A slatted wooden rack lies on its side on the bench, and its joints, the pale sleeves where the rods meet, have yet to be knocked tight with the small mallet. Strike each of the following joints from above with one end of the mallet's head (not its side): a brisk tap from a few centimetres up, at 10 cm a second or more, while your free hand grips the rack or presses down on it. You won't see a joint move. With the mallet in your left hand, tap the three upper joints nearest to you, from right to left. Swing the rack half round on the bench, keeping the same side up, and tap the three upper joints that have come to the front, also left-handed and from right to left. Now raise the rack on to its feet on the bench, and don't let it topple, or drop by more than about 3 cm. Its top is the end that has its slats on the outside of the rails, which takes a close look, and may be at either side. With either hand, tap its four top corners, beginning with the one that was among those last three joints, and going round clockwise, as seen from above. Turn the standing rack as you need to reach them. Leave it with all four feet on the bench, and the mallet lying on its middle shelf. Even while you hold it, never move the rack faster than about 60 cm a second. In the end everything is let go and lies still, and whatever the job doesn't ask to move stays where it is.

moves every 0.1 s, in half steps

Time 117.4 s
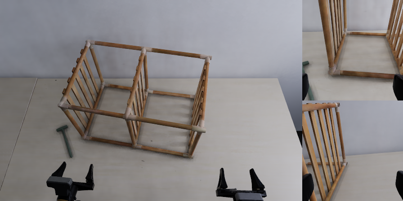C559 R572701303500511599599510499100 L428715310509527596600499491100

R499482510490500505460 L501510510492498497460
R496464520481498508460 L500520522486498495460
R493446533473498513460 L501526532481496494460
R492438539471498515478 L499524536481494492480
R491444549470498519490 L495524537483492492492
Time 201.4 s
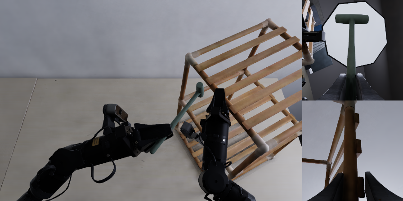C559 R551627335526479594474404486024 L512605294596476517479404484012

R508502499498502504517
R506502501498502502514
R496490500501498490500
R496488498503498486500
R494488499503500486500
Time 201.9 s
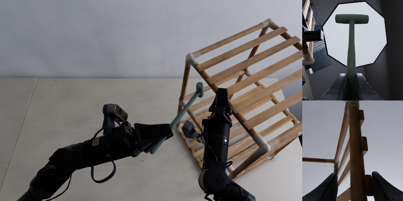C559 R552629335529483594481402488040 L512605294596476517479404484012

R494488499503498488500
R481496474503488490500
R471504448503478492500
R457528452499474506500
R447550469494472521500
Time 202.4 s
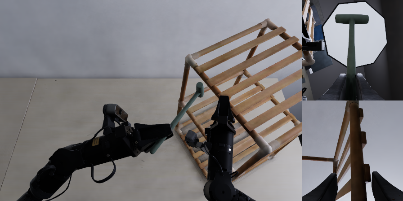C559 R552630330524482596482403486041 L512605294596476517479404484012

R440570498487476533500
R437588514481482538500
R436608526476488540500
R441622530472492545500
R439644538466496543500
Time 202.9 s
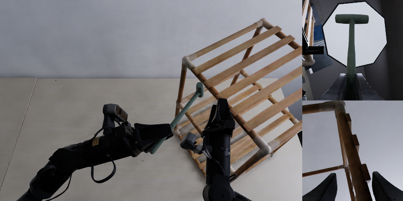C559 R548631329520485597515403482042 L512605294596476517479404484012

R443640533464496525500
R447636531463498510500
R448636529462498498500
R448636529461498494500
R450636529461498494500
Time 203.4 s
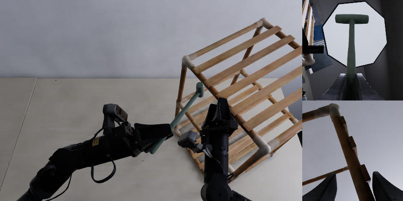C559 R547631329520485597526405480042 L512605294596476517479404484012

R450636529461498494500
R448636529461498494500
R448636529461498494500
R450636529461498494500
R450636529461498492500
R450636529461498492500
R450636529461498492500
R450636529461498492500
R500500500500500500500
hold
R492518505
R487526509492500497500
R485526509492500497500
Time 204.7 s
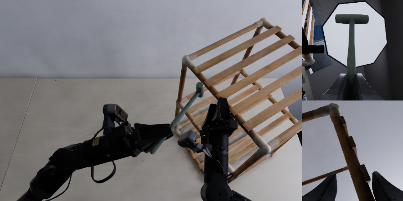C559 R547630330520485597525405480042 L512605294596476517479404484012

R470518497493488495500
R454510482493476495500
R431518468493464493500
R411522454491456495500
R409544468488458505500
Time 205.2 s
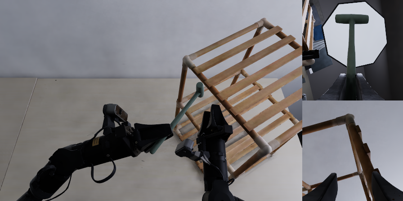C559 R541636326510493599526404491040 L512605294596476517479404484012

R426546481489468515500
R446556499486480527500
R455562508485486536500
R457566514483492538500
R458572520481496538500
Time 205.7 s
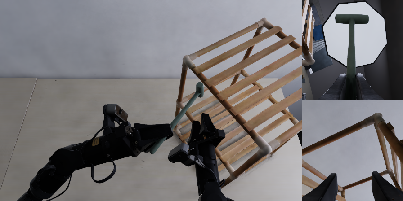C559 R536650326507508599545411504040 L512605294596476517479404484012

R460574522481498538500
R462574522482500540500
R462574520484502540500
R459574518484504540500
R457576514484504540500
